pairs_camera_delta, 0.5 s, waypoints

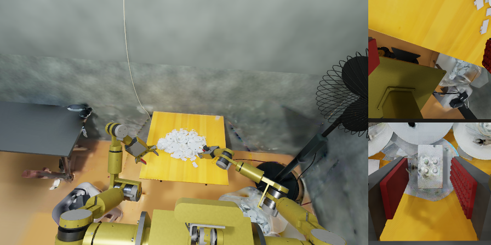R 126 216 1421, -36 14 92, 75 -55 37, 38. L -197 225 1210, 46 56 69, 81 -58 -6, 83. Camera 1270, 3 -62 -78

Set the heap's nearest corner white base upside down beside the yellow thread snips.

R: position x=-1 y=+0 z=+1 rotation rx=-0.6 ry=-0.2 rz=+0.7 grip=-30 | L: position x=-5 y=-1 z=+1 rotation rx=-0.2 ry=+0.0 rz=-0.3
